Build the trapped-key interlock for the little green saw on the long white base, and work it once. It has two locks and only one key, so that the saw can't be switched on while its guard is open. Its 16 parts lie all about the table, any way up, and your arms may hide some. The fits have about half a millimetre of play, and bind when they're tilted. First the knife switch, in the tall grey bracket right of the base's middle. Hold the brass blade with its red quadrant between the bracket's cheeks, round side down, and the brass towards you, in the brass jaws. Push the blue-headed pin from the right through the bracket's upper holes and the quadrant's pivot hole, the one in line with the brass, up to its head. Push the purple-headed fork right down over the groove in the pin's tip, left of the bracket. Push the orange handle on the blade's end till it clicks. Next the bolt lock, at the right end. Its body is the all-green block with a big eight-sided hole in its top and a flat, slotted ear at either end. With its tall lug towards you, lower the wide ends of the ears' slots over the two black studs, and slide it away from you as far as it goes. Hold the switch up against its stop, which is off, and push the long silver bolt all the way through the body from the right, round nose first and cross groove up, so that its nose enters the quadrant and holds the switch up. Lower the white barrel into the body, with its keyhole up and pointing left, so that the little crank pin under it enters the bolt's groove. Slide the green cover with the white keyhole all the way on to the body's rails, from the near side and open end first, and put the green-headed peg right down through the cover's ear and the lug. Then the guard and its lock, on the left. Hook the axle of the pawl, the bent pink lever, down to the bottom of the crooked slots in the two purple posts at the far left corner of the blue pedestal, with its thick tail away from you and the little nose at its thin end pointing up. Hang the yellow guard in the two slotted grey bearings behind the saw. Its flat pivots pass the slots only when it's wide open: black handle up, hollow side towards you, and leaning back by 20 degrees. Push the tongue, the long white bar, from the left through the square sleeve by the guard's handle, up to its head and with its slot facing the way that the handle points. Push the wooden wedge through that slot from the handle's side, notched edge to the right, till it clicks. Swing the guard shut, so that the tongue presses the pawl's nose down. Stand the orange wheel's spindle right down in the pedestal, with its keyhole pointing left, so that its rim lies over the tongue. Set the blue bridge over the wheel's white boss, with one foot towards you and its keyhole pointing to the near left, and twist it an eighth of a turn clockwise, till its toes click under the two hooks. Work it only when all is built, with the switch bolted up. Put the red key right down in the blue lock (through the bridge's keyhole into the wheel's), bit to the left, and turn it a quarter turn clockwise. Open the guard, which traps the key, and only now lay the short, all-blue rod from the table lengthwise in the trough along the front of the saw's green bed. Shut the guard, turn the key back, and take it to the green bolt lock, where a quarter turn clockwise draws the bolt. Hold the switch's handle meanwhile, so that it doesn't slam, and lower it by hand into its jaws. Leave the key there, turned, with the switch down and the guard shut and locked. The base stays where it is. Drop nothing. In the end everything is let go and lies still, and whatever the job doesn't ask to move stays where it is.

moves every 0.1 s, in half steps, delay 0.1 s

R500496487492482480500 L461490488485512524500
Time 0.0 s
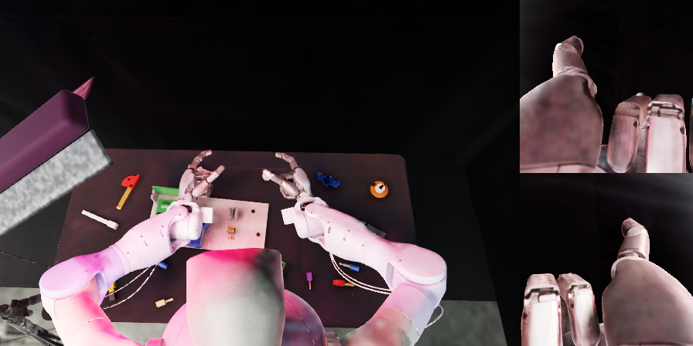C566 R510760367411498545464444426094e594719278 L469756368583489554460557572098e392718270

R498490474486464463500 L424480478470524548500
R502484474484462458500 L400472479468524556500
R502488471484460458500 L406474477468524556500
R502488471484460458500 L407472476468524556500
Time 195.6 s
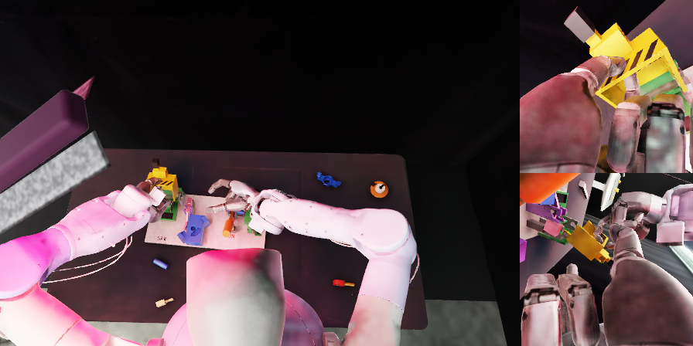C566 R465767341412542479500455411067e573704296 L423765357531534589506593463003e386673270

hold
hold
L500502500
L498504499
L499506497
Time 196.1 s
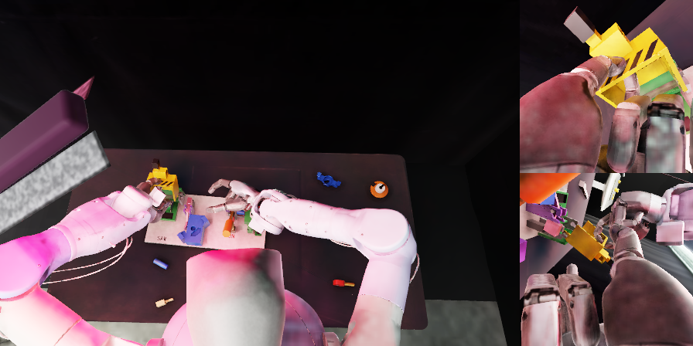C566 R465767341412542479500455411067e573704296 L423765357531533589507593463003e386673270

L499508497
L499508497
L499506497
L499506497
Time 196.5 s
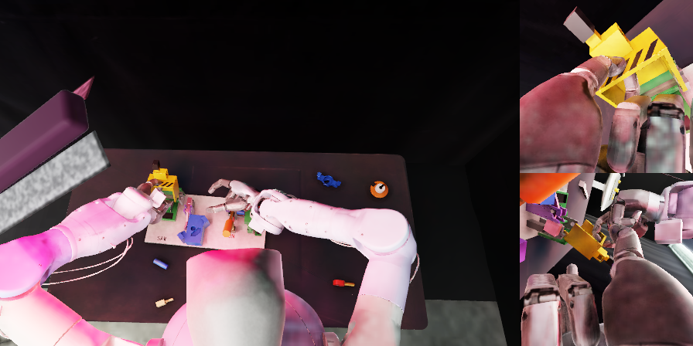C566 R465767341412542479500455411067e573704296 L423767357531533589507593463003e386674270

L498506499
L499506497
L499506497
L499506497
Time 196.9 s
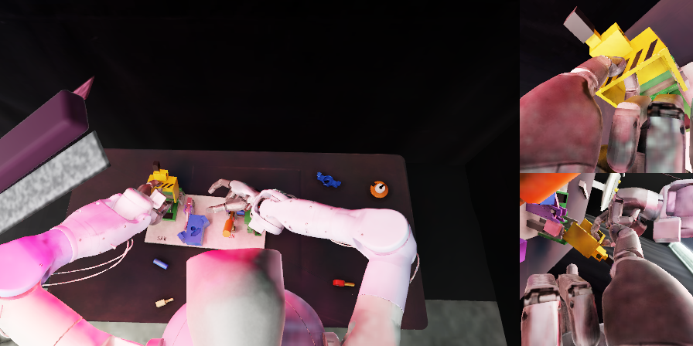C566 R465767341412542479500455411067e573704296 L423768356531533589507593463003e386674270

L499506497
L499506497
L499508497
L498506499
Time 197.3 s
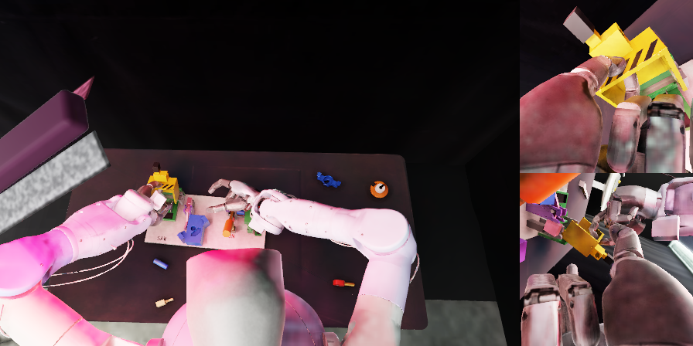C566 R465767341412542479500455411067e573704296 L423769356531533589507593463003e386675271

L500504500
L501504498
L498504499
hold
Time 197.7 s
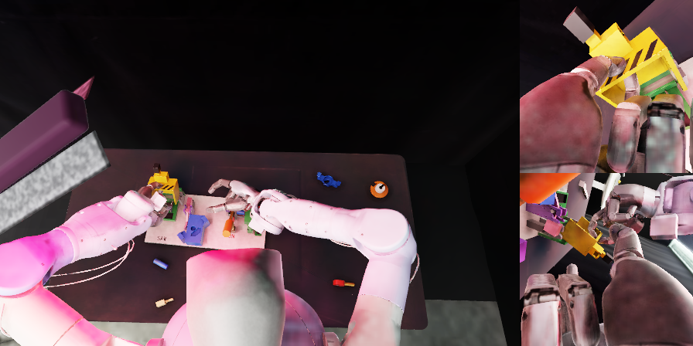C566 R465767341412542479500455411067e573704296 L423770356531533589507593463003e386675271

hold
hold
L500500500500500500514
L500500500500500500508
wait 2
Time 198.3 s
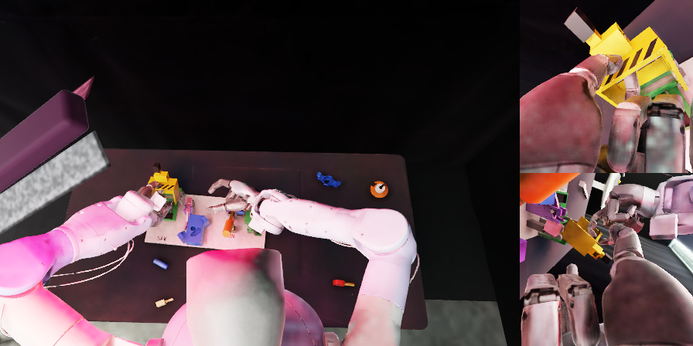C566 R465767341412542479500455411067e573704296 L423770356531533589507593463009e386675271

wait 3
L502498496500500500515
L505498496500500500515
L504498497500500500508
L502498496
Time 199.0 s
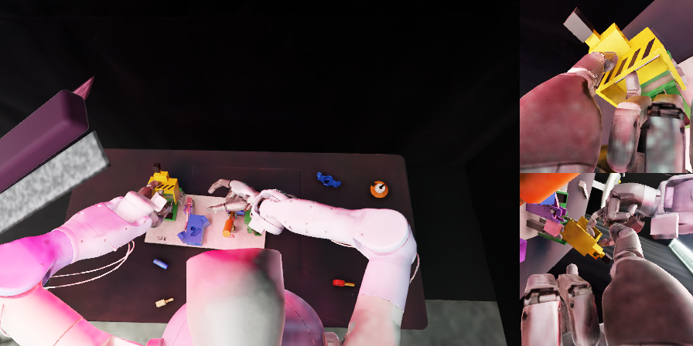C566 R465767341412542479500455411067e573704296 L423770355531533589506593463020e385675271

hold
hold
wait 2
L499492486
L498486470
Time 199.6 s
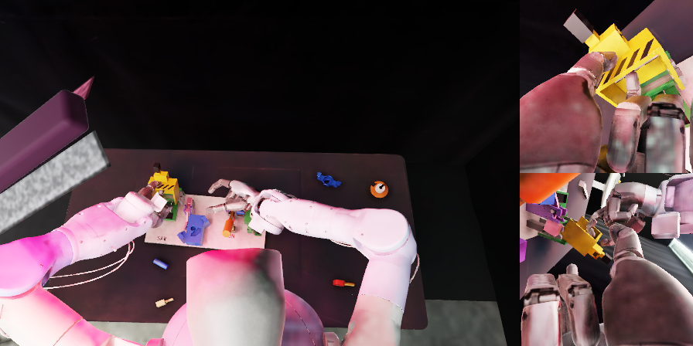C566 R465767341412542479500455411067e573704296 L423769354532533589506593463020e385675270

L506484458501512507500
L517484455501522516500
L524488463503536529500
L529492470507550538500
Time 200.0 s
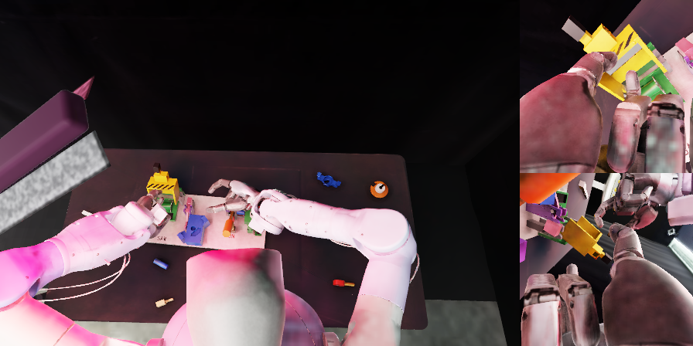C566 R465767341412542479500455411067e573704296 L425766346539536585493593464021e383671265

L524494476511554540500
L516494483514554541500
L509494487515556540505
L506494489516556538505
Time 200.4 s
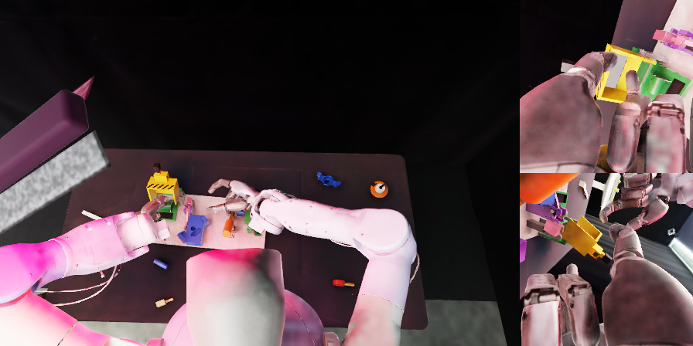C566 R465767341412542479500455411067e573704296 L429765341558544568454587483022e387665267

L500496491516554538500e524472510
L498498490516554538500e526474511
L495502488516556538500
L492504489516558538500
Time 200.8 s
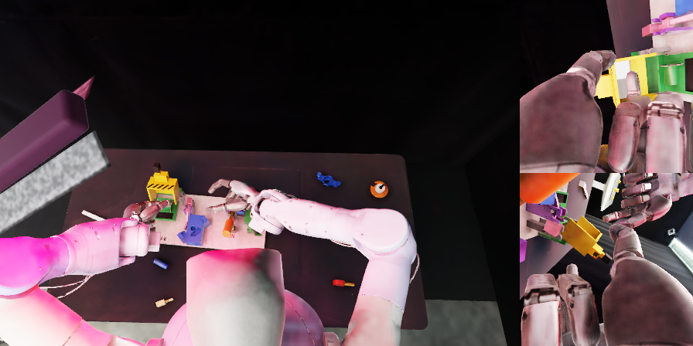C566 R465767341412542479500455411067e573704296 L429765339568556548431570518025e393658270

L486510488513556539500
L481514485512554538500
L474518484511554540505
L468522483510554541505
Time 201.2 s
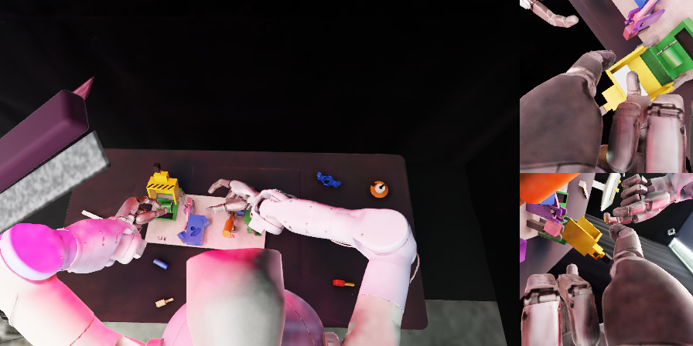C566 R465767341412542479500455411067e573704296 L425767336565572525429545554026e401654275

L461528484509554543500
L456530486510554546500e521512520
L447530485510552546500e513516518
L439532488508548545500
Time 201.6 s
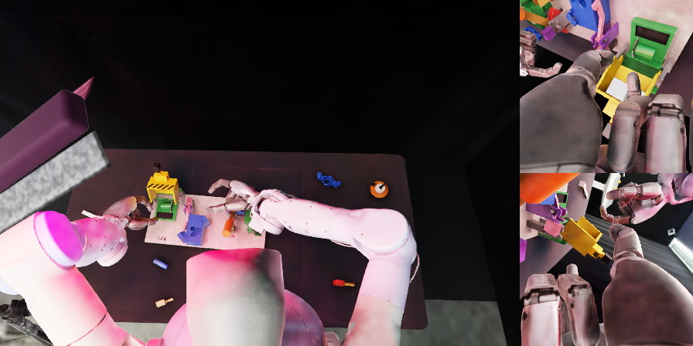C566 R465767341412542479500455411067e573704296 L416773333545589509447518583029e409655281

L435532491507550547500
L431532493506552548500
L428532496506550548505e516534525
L426530499507550547505e509538521
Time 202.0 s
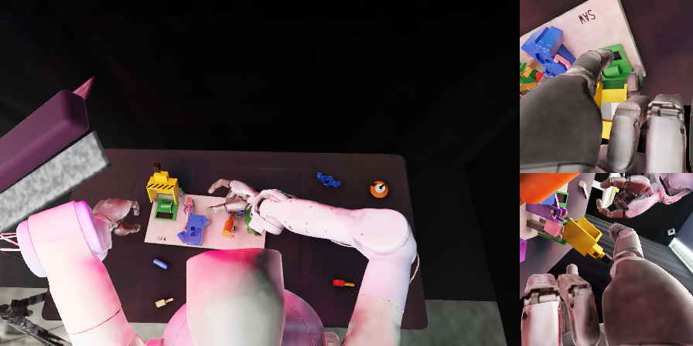C566 R465767341412542479500455411067e573704296 L402779331512599503479500598030e416661288

L419528503506550544500
L421528504503552545500
L426528506499556540500
L426528511497560535500
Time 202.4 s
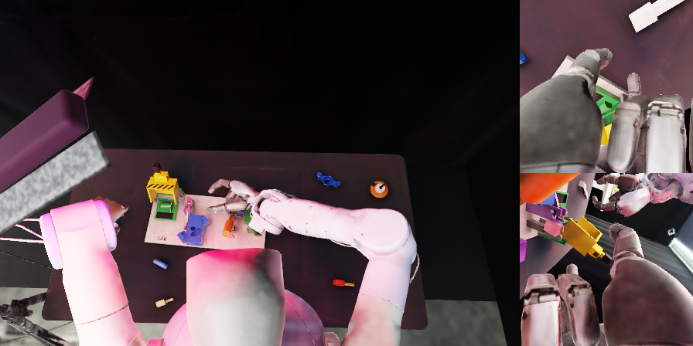C566 R465767341412542479500455411067e573704296 L385785332481598508520496598033e417669291

L459516505497532519500
L488504501500504504500
hold
hold
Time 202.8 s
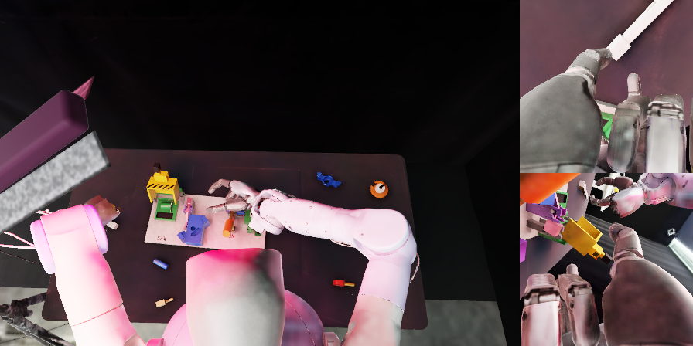C566 R465767341412542479500455411067e573704296 L378788333471595511539501592033e412674290

hold
L496526500
L489550499
L489556499e464544490
L490552502e458538485
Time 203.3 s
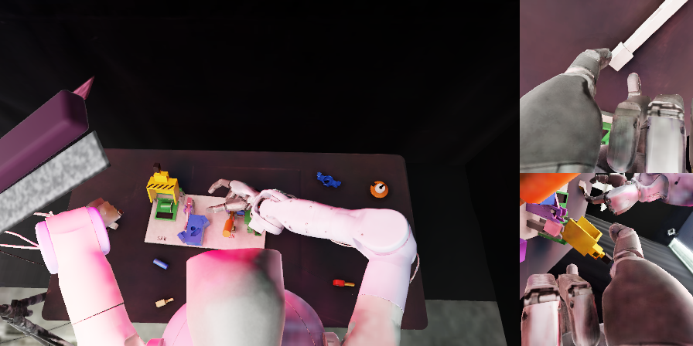C566 R465767341412542479500455411067e573704296 L377794333471595511540501592033e410679291

L493532501500500500492
L501514498498500499492
L504506500500500500491
L503504499500500500495e474494484
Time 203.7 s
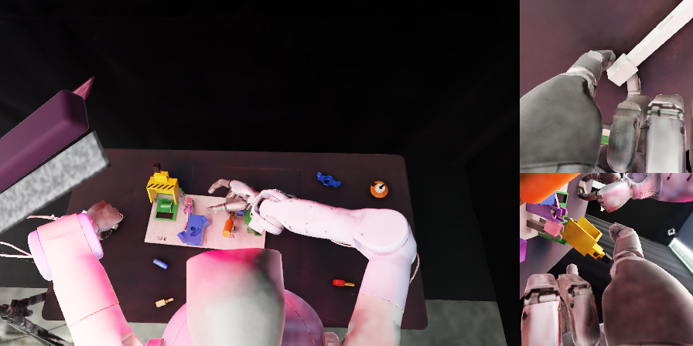C566 R465767341412542479500455411067e573704296 L376800334471595511540501592025e405683289

L501502498500500500478e473492483
L498500499500498500481
L500500500500500500487
L500500500500500500487
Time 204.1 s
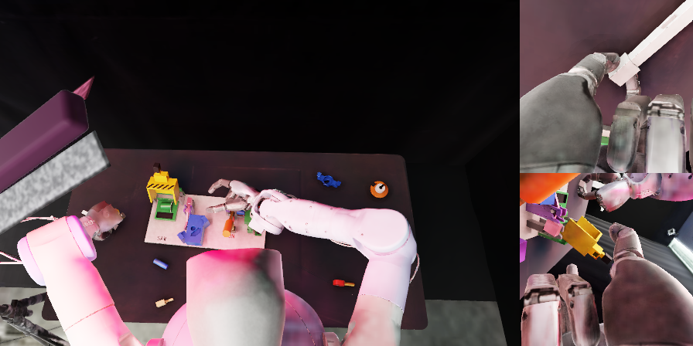C566 R465767341412542479500455411067e573704296 L377801333471595511539501592016e402682287

L500500500500500500487
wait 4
R494492503497502501500 L500472504501494498490
R485484508497504501500 L501446507504488497490
R482482509497506501500 L504440522510464489490
R484482509497506501500 L506444535515442481490e453450452
